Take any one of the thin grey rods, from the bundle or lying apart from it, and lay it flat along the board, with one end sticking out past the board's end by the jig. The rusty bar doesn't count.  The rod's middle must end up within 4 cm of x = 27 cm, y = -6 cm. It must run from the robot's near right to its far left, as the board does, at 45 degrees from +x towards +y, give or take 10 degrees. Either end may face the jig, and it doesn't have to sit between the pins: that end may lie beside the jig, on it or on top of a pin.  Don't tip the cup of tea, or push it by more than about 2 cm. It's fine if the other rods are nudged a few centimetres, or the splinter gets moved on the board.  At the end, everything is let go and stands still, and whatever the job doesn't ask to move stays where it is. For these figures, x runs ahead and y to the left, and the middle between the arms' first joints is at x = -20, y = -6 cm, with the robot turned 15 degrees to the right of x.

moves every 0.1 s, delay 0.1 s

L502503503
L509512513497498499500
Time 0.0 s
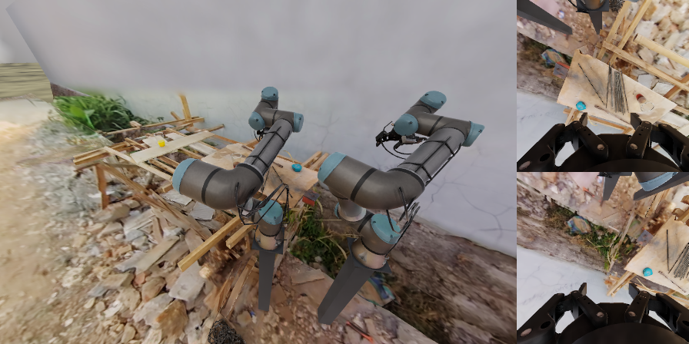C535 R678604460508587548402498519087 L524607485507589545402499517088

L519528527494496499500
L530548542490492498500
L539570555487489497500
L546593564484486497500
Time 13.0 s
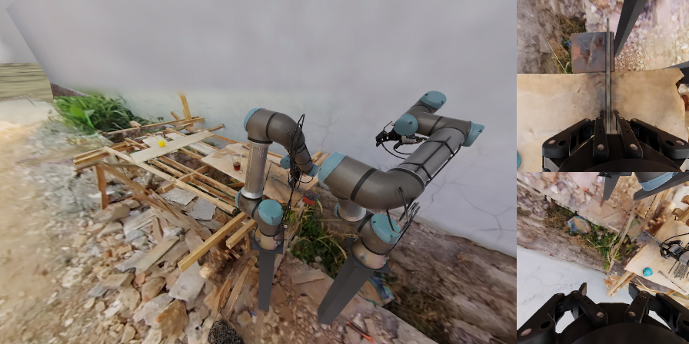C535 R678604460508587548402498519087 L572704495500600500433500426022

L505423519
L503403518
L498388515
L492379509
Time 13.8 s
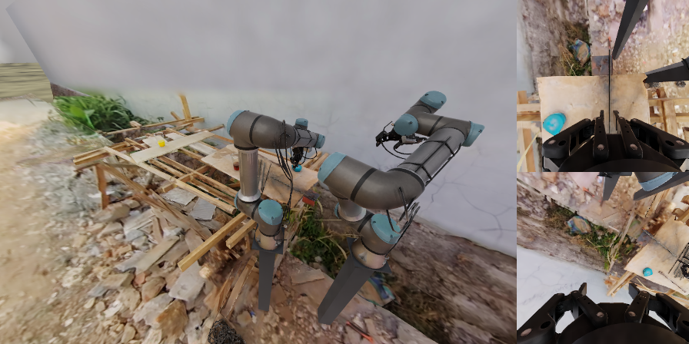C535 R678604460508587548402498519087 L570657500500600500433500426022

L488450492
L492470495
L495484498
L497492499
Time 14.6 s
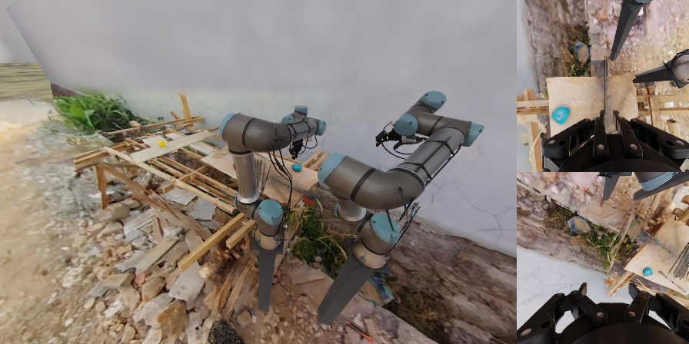C535 R678604460508587548402498519087 L567645498500600500433500426022

hold
hold
hold
hold
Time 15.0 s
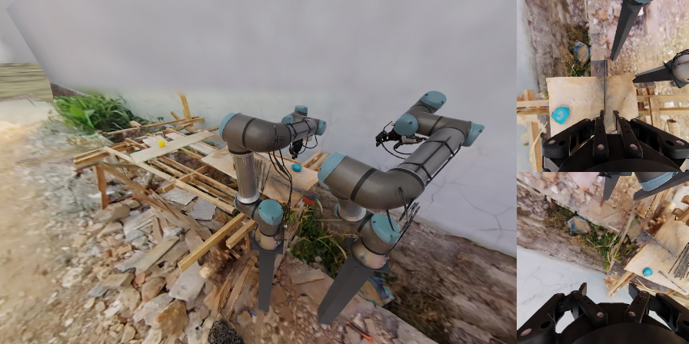C535 R678604460508587548402498519087 L567644498500600500433500426022

hold
hold
hold
hold
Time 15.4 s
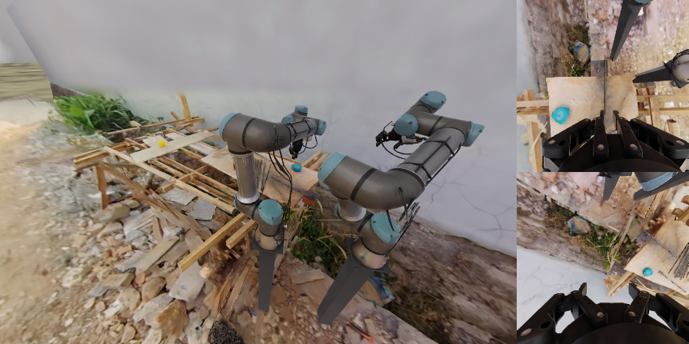C535 R678604460508587548402498519087 L567644498500600500433500426022

hold
hold
hold
hold
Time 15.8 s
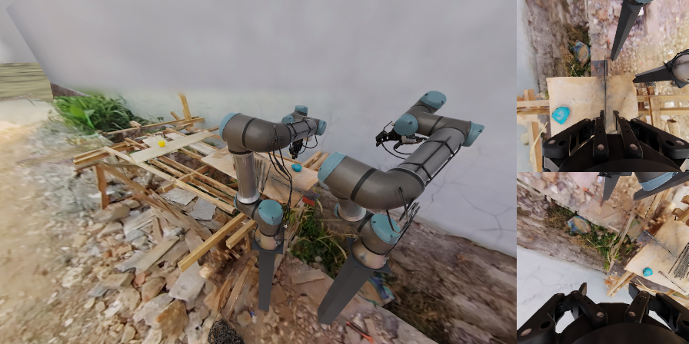C535 R678604460508587548402498519087 L567644498500600500433500426022

done
